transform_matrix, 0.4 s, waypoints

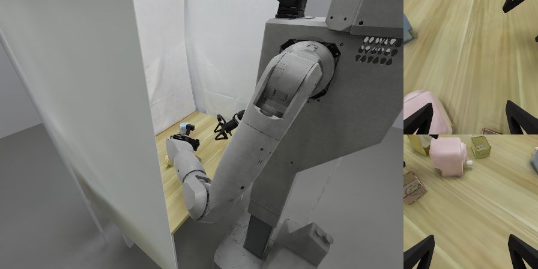R 440 -147 111, 62 48 -62, 62 -79 0, 77. L 502 10 112, 14 -82 -56, -99 -17 0, 75. Base. Head 0 64. Camera -123 733 826, 50 -65 -57, -79 -61 0
right matrix: 0.485 0.617 0.620 0.440 0.383 -0.787 0.483 -0.147 0.786 0.003 -0.618 0.111; gripper: 0.077
left matrix: 0.093 -0.986 0.141 0.502 -0.551 -0.169 -0.817 0.010 0.829 -0.001 -0.559 0.112; gripper: 0.075
base: 0.000 0.000 0.000
head: 0.000 1.124

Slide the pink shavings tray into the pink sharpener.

left matrix: -0.058 -0.995 -0.080 0.471 -0.545 0.099 -0.833 0.104 0.836 -0.004 -0.548 0.106; gripper: 0.076
